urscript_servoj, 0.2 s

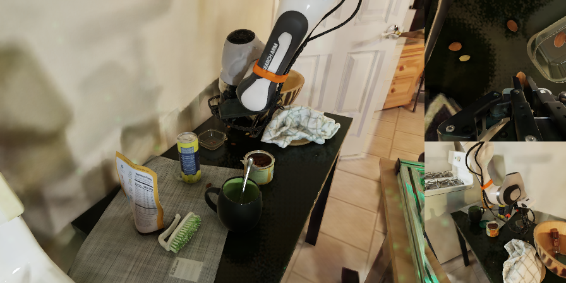R joints 8 34 -25 -121 -11 170 54, 620 -204 68, 24 -31 -92, 82 58 2, 11. Camera 302 575 540, 37 -75 -55, -91 -41 -5
servoj([0.1447, 0.5920, -0.4328, -2.1108, -0.1892, 2.9748, 0.9499])
rq_move(224)

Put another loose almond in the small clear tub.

servoj([0.0906, 0.5605, -0.3278, -2.0068, -0.0849, 2.7515, 0.9155])
rq_move(255)
